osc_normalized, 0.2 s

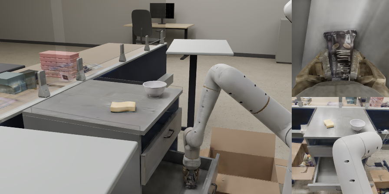R 520 -138 -456, 0 0 -100, 96 29 0, 48. Camera 293 1282 520, 31 -90 -32, -95 -32 -1

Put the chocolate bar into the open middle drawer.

[0.000, 0.001, 0.008, 0.005, -0.002, 0.001, 0.85]
